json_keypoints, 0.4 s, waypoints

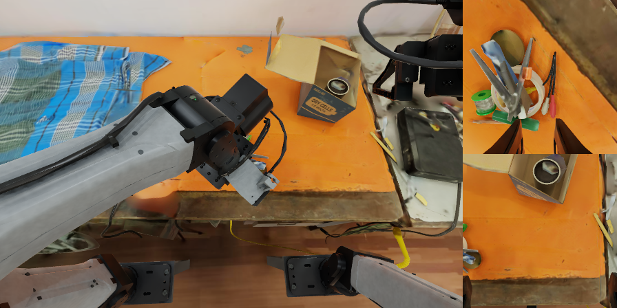R 272 -281 321, 47 -1 -88, -3 -100 -1, 98. L 225 -12 129, 16 -19 -97, -69 68 -25, 24. Camera 57 3 567, 41 -3 -91, -4 -100 2
{"right": {"points": [215.8, -279.9, 426.8, 274.4, -222.1, 321.4, 270.3, -340.3, 320.7]}, "left": {"points": [206.2, 11.3, 245.1, 209.8, 3.4, 123.3, 240.5, -26.9, 134.3]}}

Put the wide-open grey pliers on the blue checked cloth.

{"left": {"points": [213.5, -12.4, 204.4, 219.1, -20.1, 82.9, 244.5, -52.1, 93.4]}}
